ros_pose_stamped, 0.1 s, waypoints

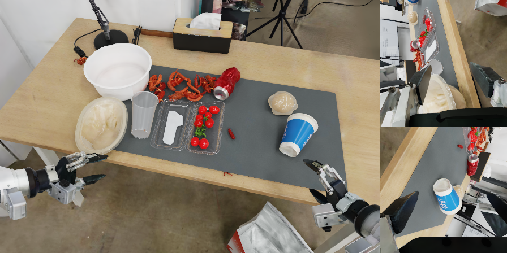R 515 -270 110, 74 45 -50, 32 42 85, 99. L 451 262 75, 62 -63 -47, -49 17 -86, 59. Camera 146 -35 749, 58 11 -81, 19 -98 0
right_pose: {position: {x: 0.5150, y: -0.2700, z: 0.1097}, orientation: {x: 0.347, y: 0.794, z: 0.409, w: 0.286}}
right_gripper: {position: 0.0990}
left_pose: {position: {x: 0.4509, y: 0.2616, z: 0.0753}, orientation: {x: -0.415, y: 0.751, z: -0.494, w: 0.139}}
left_gripper: {position: 0.0587}

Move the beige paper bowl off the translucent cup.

right_pose: {position: {x: 0.6092, y: -0.2820, z: 0.1097}, orientation: {x: 0.259, y: 0.858, z: 0.282, w: 0.342}}
left_pose: {position: {x: 0.4667, y: 0.3361, z: 0.1053}, orientation: {x: -0.417, y: 0.778, z: -0.441, w: 0.162}}
left_gripper: {position: 0.0502}
